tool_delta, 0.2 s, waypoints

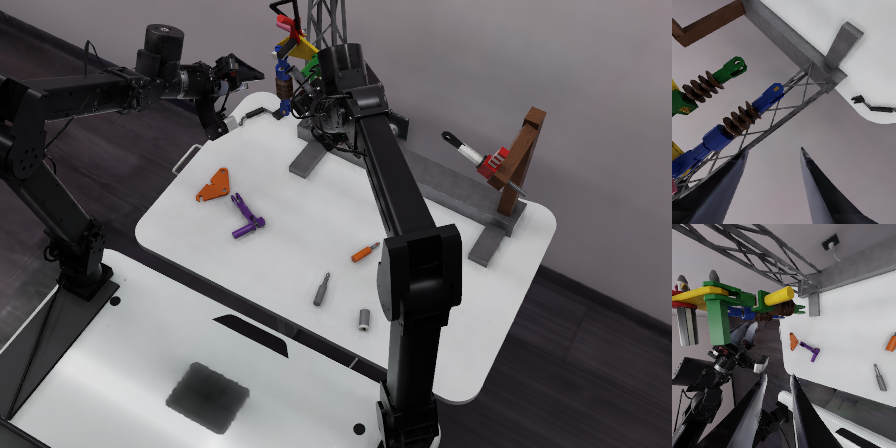R -38 906 842, -34 72 61, 61 66 -44, 27. L -151 981 998, 81 42 42, -56 75 34, 58. Camera 1233, 0 82 57, 100 0 0

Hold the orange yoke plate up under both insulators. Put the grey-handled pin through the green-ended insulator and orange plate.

R479530522487491494502 L517525508489508506501
